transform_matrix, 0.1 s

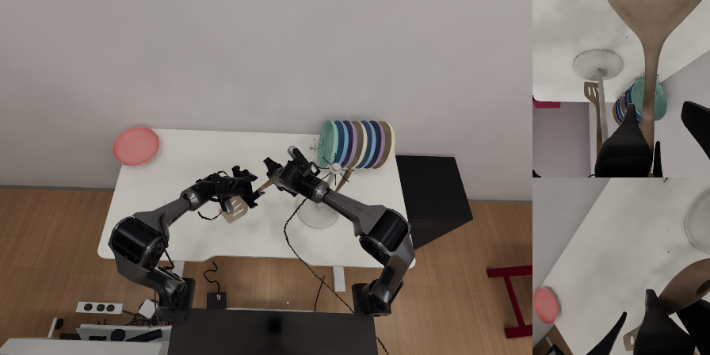R 337 0 270, 43 14 -89, -63 -66 -41, 23. L 316 64 240, 39 -57 -73, 89 45 12, 51. Camera -113 41 1141, 46 -1 -89, 3 -100 2
right matrix: 0.649 -0.628 0.430 0.337 -0.735 -0.662 0.143 0.000 0.195 -0.409 -0.892 0.270; gripper: 0.023
left matrix: -0.256 0.885 0.388 0.316 0.693 0.448 -0.565 0.064 -0.674 0.124 -0.728 0.240; gripper: 0.051

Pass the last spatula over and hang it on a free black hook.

right matrix: 0.649 -0.628 0.430 0.337 -0.735 -0.663 0.143 0.000 0.195 -0.409 -0.892 0.270; gripper: 0.000
left matrix: -0.273 0.894 0.356 0.297 0.701 0.438 -0.562 0.086 -0.659 0.096 -0.746 0.249; gripper: 0.059
